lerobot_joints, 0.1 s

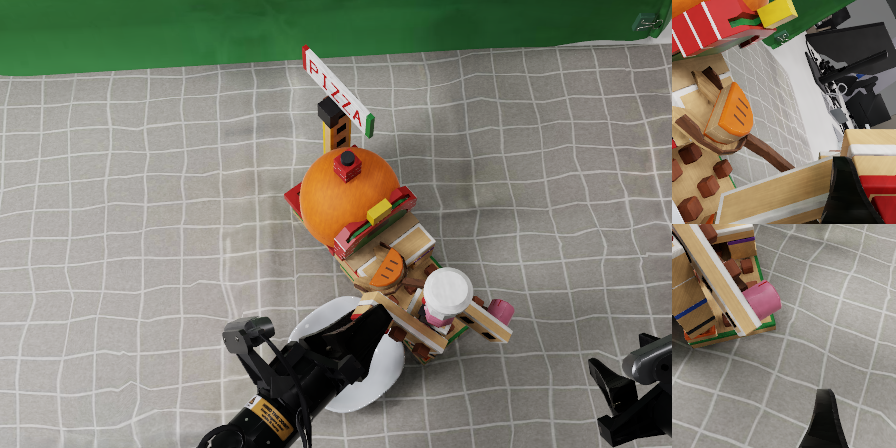R joints -7 48 -32 31 40 -44, 243 -250 176, 67 24 -70, 35 -94 1, 51. L joints -45 95 -31 2 -54 -64, 305 -5 160, 69 -71 -12, -24 -39 89, 31. Camera 94 41 929, 38 -3 -92, -7 -100 0
{"right_j1.pos": -7.1, "right_j2.pos": 47.6, "right_j3.pos": -32.2, "right_j4.pos": 31.2, "right_j5.pos": 39.7, "right_j6.pos": -44.0, "right_grip.pos": 52, "left_j1.pos": -44.6, "left_j2.pos": 94.7, "left_j3.pos": -30.8, "left_j4.pos": 2.3, "left_j5.pos": -53.7, "left_j6.pos": -64.1, "left_grip.pos": 31}

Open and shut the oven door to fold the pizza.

{"right_j1.pos": -7.7, "right_j2.pos": 48.2, "right_j3.pos": -32.0, "right_j4.pos": 31.8, "right_j5.pos": 40.3, "right_j6.pos": -44.6, "right_grip.pos": 52, "left_j1.pos": -44.6, "left_j2.pos": 94.7, "left_j3.pos": -30.7, "left_j4.pos": 2.3, "left_j5.pos": -53.7, "left_j6.pos": -64.1, "left_grip.pos": 58}
